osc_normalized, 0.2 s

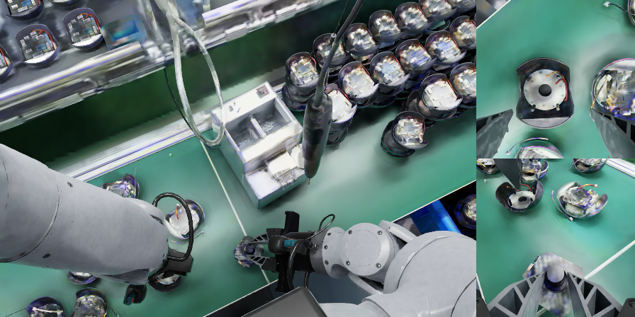R 167 -80 49, 43 60 -67, 82 -58 1, 20. L 224 85 61, 0 1 -100, 60 80 0, 74. Camera 94 -15 802, 32 -15 -94, -43 -90 0

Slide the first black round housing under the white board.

[-0.014, -0.030, 0.003, 0.000, 0.000, 0.000, 0.79, 0.000, 0.000, 0.000, 0.000, 0.000, 0.000, -0.82]
